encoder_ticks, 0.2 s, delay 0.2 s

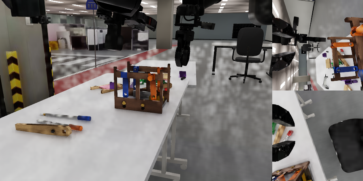R joints -53 -78 83 -135 36 -6 70, 267 -249 153, 6 0 -100, 37 93 2, 38. L joints -103 40 -142 -94 -103 36 46, 376 -3 323, -26 -92 -29, 96 -28 1, 37. Camera 174 842 318, 27 -92 -27, -96 -28 0
1450,1156,2998,517,2459,1978,2849,38,872,2506,433,979,878,2460,2570,37

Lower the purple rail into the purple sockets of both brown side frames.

1451,1134,2984,580,2395,2034,2822,38,872,2506,433,979,878,2460,2570,37
